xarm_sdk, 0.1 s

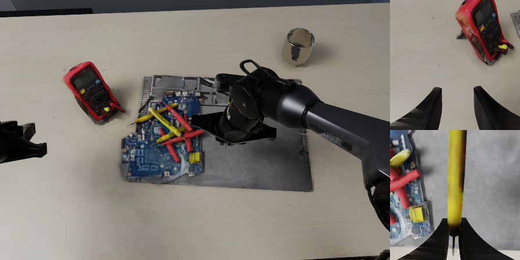R 288 -84 86, 14 8 -99, -18 -98 -10, 8. L 286 311 166, 72 -14 -68, -19 -98 0, 29. Camera -18 -3 715, 46 -2 -89, -4 -100 0
right.set_servo_cartesian([287.9, -83.5, 86.2, -174.1, -6.9, -11.3])
right.set_gripper_position(73)
left.set_servo_cartesian([286.5, 310.9, 166.0, 179.8, -47.3, -10.8])
left.set_gripper_position(252)

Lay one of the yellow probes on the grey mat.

right.set_servo_cartesian([277.5, -125.2, 85.1, -175.8, -8.2, -9.5])
right.set_gripper_position(21)
left.set_servo_cartesian([286.6, 310.8, 166.1, 179.8, -47.3, -10.7])
left.set_gripper_position(257)
